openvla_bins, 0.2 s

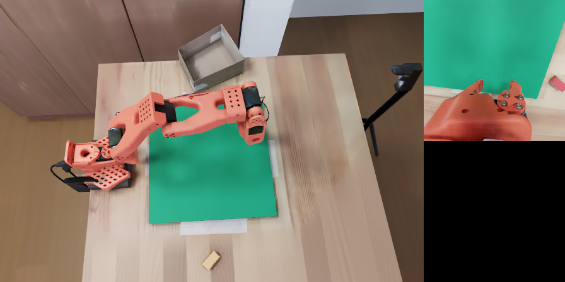R 73 -18 654, 6 35 93, -20 -91 36, 36. Camera 664, 0 -35 -94

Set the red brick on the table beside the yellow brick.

130 116 132 128 128 98 82
